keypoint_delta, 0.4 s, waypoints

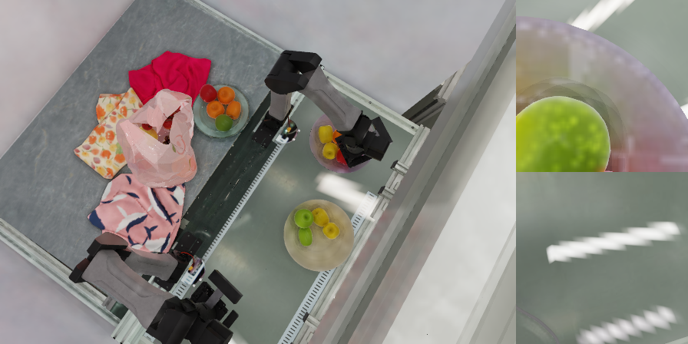R -143 852 -259, 18 97 -19, 74 -26 -61, 74. L 311 1009 254, 35 93 7, 36 -6 -93, 62. Camera 1053, 0 98 19, 100 0 0

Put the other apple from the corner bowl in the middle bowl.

R500500500500500500500500500 L483438500504495501511500484
